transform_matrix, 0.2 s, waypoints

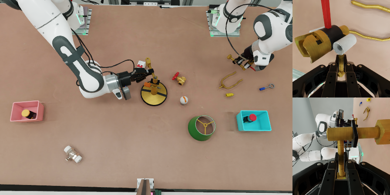R 449 22 196, -31 95 0, -5 -1 -100, 13. L 304 530 68, -19 -19 -96, 71 -70 0, 13. Camera 889 6 1027, -34 -1 -94, -1 100 0
right matrix: 0.949 -0.047 -0.312 0.449 0.312 -0.010 0.950 0.022 -0.048 -0.999 0.005 0.196; gripper: 0.013
left matrix: 0.677 0.712 -0.189 0.304 0.686 -0.703 -0.191 0.530 -0.268 0.000 -0.963 0.068; gripper: 0.013

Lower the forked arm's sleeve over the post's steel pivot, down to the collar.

right matrix: 0.949 -0.046 -0.313 0.449 0.313 -0.011 0.950 0.022 -0.047 -0.999 0.004 0.196; gripper: 0.003
left matrix: 0.677 0.711 -0.189 0.304 0.685 -0.703 -0.192 0.530 -0.269 0.001 -0.963 0.068; gripper: 0.000
